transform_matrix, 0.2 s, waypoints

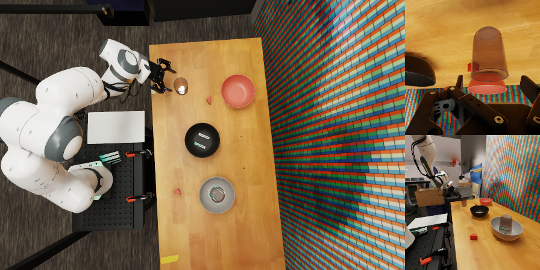R 370 460 120, 69 -15 -71, 19 98 -2, 88. Camera 502 87 1246, 0 11 -99, 100 1 1
matrix: -0.699 0.192 0.689 0.370 0.121 0.981 -0.151 0.460 -0.705 -0.023 -0.709 0.120; gripper: 0.088

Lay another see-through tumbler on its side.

matrix: -0.704 0.195 0.682 0.400 0.141 0.981 -0.135 0.457 -0.696 0.001 -0.718 0.075
